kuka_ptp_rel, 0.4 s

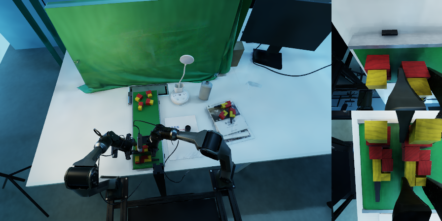R joints 62 111 -80 8 50 -34, 182 92 67, 1 26 -97, 100 1 1, 31. L joints -10 74 -30 -38 50 -71, 179 174 69, 1 -50 -87, 100 1 1, 38. Camera -173 15 1040, 53 -3 -85, -8 -100 -2

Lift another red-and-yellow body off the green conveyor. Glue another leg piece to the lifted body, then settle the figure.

R: PTP_REL {A1 0.07, A2 0.08, A3 0.55, A4 -0.15, A5 -0.65, A6 0.06}
R: GRIP(0.0)
L: PTP_REL {A1 -0.03, A2 0.40, A3 0.45, A4 -0.49, A5 -0.68, A6 0.75}
L: GRIP(0.0)
